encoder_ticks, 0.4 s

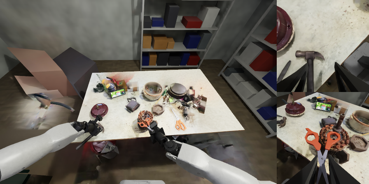R joints -10 -43 61 108 -37 -16 -25, 451 -30 188, 73 45 -52, 57 -81 10, 24. L joints 28 65 -71 -88 50 21 11, 488 360 99, 37 -31 -87, -66 -75 -1, 56. Torso joints -30. Base. Camera 156 61 925, 65 0 -76, 1 -100 1
1932,1555,2745,3279,1624,1864,1766,24,2368,2792,1235,1046,2620,2290,2172,56,-30,0,0,2048

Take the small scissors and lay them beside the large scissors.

1976,1529,2690,3282,1560,1900,1712,0,2338,2772,1264,1139,2597,2258,2223,57,-30,0,0,2048
